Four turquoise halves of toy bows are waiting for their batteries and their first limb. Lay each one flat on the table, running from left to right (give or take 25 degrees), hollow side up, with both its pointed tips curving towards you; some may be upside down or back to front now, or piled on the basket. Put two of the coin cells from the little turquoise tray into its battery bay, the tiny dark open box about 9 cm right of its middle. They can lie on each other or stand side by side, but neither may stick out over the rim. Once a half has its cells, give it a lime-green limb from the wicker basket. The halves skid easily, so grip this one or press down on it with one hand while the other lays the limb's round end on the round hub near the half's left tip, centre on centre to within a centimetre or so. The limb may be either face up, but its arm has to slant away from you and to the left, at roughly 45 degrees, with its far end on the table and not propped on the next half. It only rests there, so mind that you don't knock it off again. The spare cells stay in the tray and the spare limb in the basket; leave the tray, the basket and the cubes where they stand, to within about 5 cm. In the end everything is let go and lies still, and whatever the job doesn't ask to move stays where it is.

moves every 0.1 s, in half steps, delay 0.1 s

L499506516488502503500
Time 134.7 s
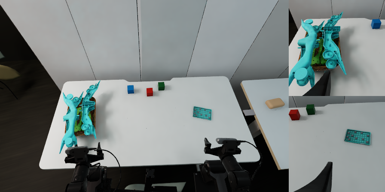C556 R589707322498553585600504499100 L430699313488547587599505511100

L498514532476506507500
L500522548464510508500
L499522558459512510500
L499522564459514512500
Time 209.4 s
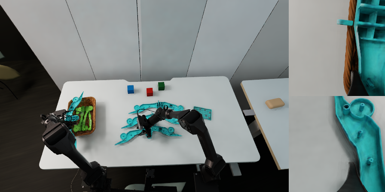C556 R487768358437575479476507597046 L373753358500598520597495523035

R533420518500504498500 L556444511500520502490
R531434516 L554456511500522502490
R545456526498508494500 L566474507498526502490
R554474535496512492500 L574488506498528502490
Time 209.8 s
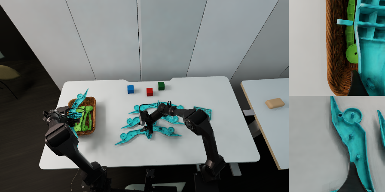C556 R490758361436575482479506598046 L380747360502598521599495515035

R564482543494516490500 L582492508498532502490
R568482547496518490500 L584494510498534502490
R570482547497518488500 L584492508500536502490
R566482545496516490500 L580492508500534502490
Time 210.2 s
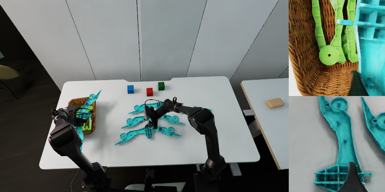C556 R500756369439578486489509599046 L394747361506598518600494498035

R570482543496518490500 L580492504502534502490
R572478548498518490500 L582494502502534502490
R568476547498518490500 L576494502502532502490
R570476545499518488500 L576494498504532502490
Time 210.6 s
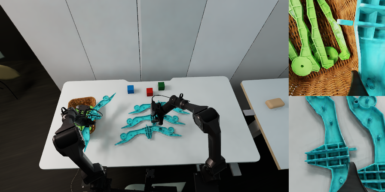C556 R512755376442581490500512599046 L408747361510598515597493478035

R572476546499520488500 L578492496504532502490
R570474543500518490500 L574492494504532502490
R574474544500520490500 L577494490504532502490
R576474544501520488500 L579496486504532502490
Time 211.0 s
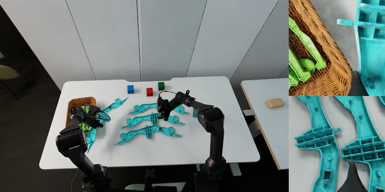C556 R523753382447584494512514598046 L420748360512598512592493461035

R572474540501520488500 L573496485504530500490
R576474538501520488500 L575498486504532500490
R578474536501520488500 L577502484506532500490
R578476534501520488500 L577502484506532500490
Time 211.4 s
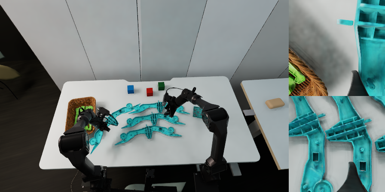C556 R535751388452587499524514596046 L433749356515598510583493445035

R579474532501522488500 L577506480506530500490
R581474530501522486500 L577506478506532500490
R581474528501522486500 L577508476506530500490
R583472524501522486500 L575510472506532500490
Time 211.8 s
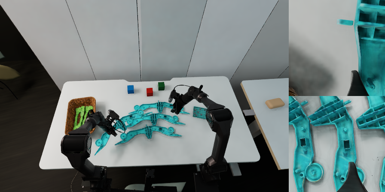C556 R548749392458590503536514592046 L446751352516598508571494430035

R587472522501524486500 L574510468508532500490
R583472520501522486500 L570510465508530498490
R587472518501524486500 L568510461508532498490
R589472516501526486500 L566510455506532498490
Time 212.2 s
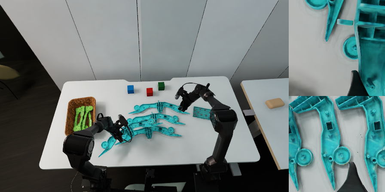C556 R561747394465593506548513587046 L458754345517598506557495418035

R585472514501524486500 L560508457506530498490
R588470512501524486500 L556508453506530498490
R590470510501526484500 L557508449508532498490
R586470508501524484500 L552508450508530498490
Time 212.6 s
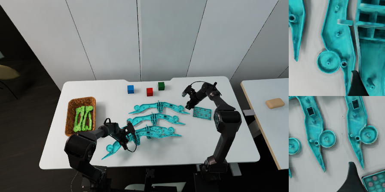C556 R573745395471595508559511580046 L466757338519598504543496410035

R588470506501526484500 L542520462506524498490
R588470504501526484500 L531530473506518498490
R582470506501524486500 L523534481504514498490
R574472506501520488500 L515536489504508498490
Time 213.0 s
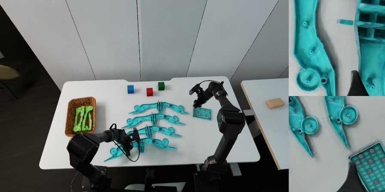C556 R588742396480598510571507570046 L474761330520598504528498404035

R562474505501518488500 L506532496
R554476505500514490500 L504528502
R546478504502512490500 L502522502
R540480504502510492500 L502518502
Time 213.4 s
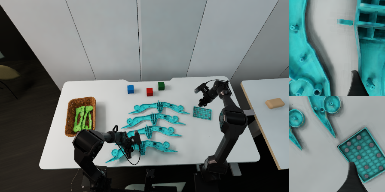C556 R596740396486598510577505563046 L475766329521598505526499403035

R526482505502508494500 L500512500
R522482505502506494500 L500510500
R522482505502506494500 L500510500
R526482505502506494500 L500512500
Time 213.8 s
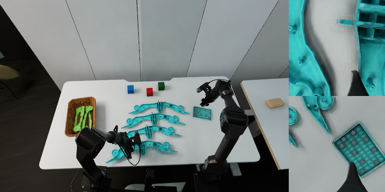C556 R600739395488599510580504560046 L475768329521598505526499403035

R528482505502508494500 L500514500
R528484505504508492500 L500514498
R522486505502506494500 L498508498
R518486505504504494500 L498504498
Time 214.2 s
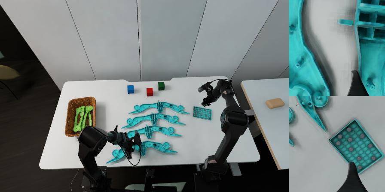C556 R602739395490599510581503558046 L476770329521598505526500403035

R512486505
R510486504
R510488504
R510488504
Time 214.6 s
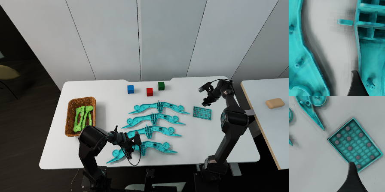C556 R603739395490599510582502557046 L476770329521598505526500403035

R508490504
R506492504
R502494504
R502496502
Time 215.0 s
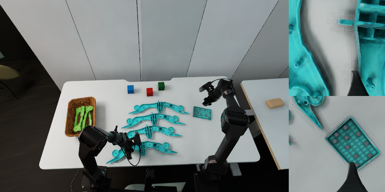C556 R604738395492599511582500557046 L475770329521598505525500403035

hold
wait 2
L500500500500500500514
L500500500500500500512
L500500500500500500510
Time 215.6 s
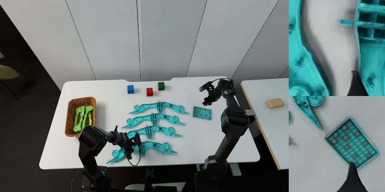C556 R604737396492599512582500557046 L475770329521598505525500403035

hold
hold
hold
R498508500498494500473 L500478500
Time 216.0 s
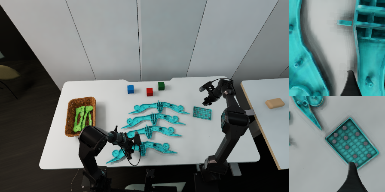C556 R604737396492599512582500557046 L475770329521598505525500403045

R496514502498488498473 L498458500
R494520502498484498486 L494432508500496500500
R494528502496480496500 L489418515500492500500
R494528502496484498500 L489430517500492500500
